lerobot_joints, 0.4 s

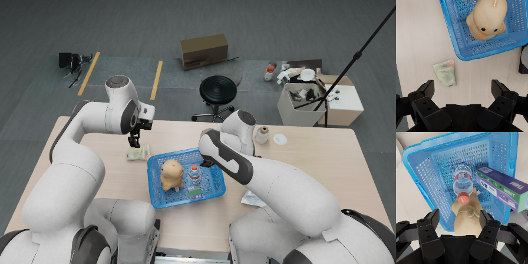R joints 24 -38 5 -166 36 134 48, 284 -27 257, 0 42 -91, -100 0 0, 61. L joints -1 -41 -1 -154 0 113 44, 330 243 326, 1 2 -100, -100 2 -1, 85. Camera -158 -36 1143, 54 4 -84, 5 -100 -1
{"right_j1.pos": 24.0, "right_j2.pos": -37.7, "right_j3.pos": 5.0, "right_j4.pos": -165.7, "right_j5.pos": 36.2, "right_j6.pos": 134.3, "right_j7.pos": 48.5, "right_grip.pos": 72, "left_j1.pos": -0.6, "left_j2.pos": -41.3, "left_j3.pos": -0.7, "left_j4.pos": -153.6, "left_j5.pos": 0.5, "left_j6.pos": 112.7, "left_j7.pos": 44.3, "left_grip.pos": 100}

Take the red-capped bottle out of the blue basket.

{"right_j1.pos": 34.1, "right_j2.pos": -25.1, "right_j3.pos": 4.1, "right_j4.pos": -167.1, "right_j5.pos": 52.9, "right_j6.pos": 149.4, "right_j7.pos": 37.4, "right_grip.pos": 70, "left_j1.pos": -0.6, "left_j2.pos": -41.3, "left_j3.pos": -0.7, "left_j4.pos": -153.6, "left_j5.pos": 0.5, "left_j6.pos": 112.7, "left_j7.pos": 44.3, "left_grip.pos": 100}
